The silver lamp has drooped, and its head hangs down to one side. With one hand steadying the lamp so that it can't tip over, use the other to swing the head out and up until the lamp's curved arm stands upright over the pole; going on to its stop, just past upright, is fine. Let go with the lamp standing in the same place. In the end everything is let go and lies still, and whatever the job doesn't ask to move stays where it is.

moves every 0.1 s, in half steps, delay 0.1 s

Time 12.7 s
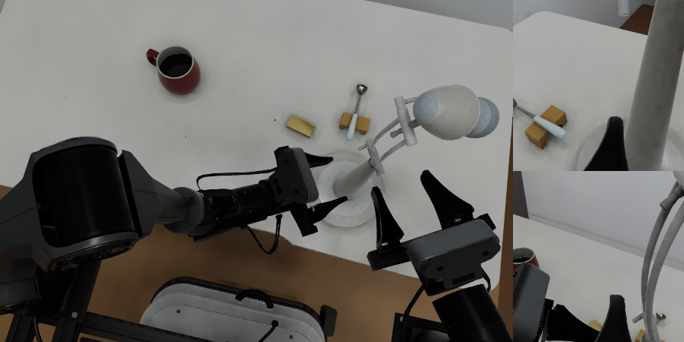C577 R549626281471524593595495531059 L538667289589534529531500405063

hold
hold
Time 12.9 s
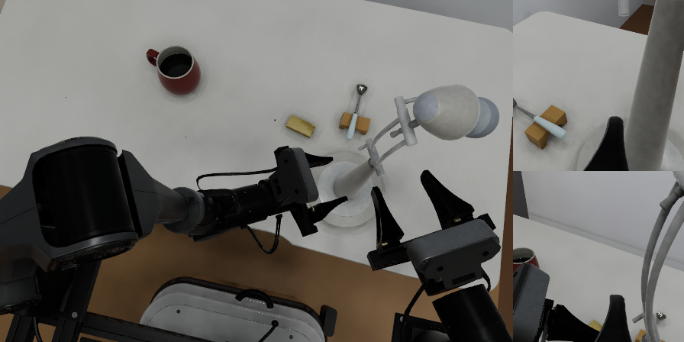C577 R549626281471524593595495531059 L538667289589534529531500405063

hold
hold
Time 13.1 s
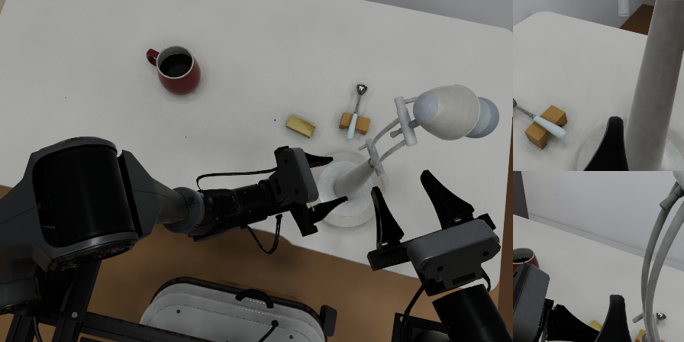C577 R549626281471524593595495531059 L538667289589534529531500405063

hold
hold
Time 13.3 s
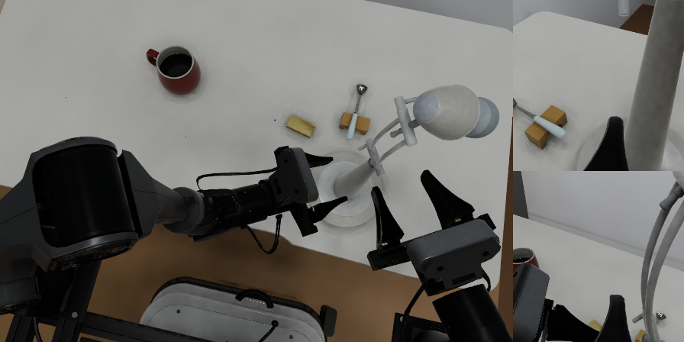C577 R549626281471524593595495531059 L538667289589534529531500405063

done
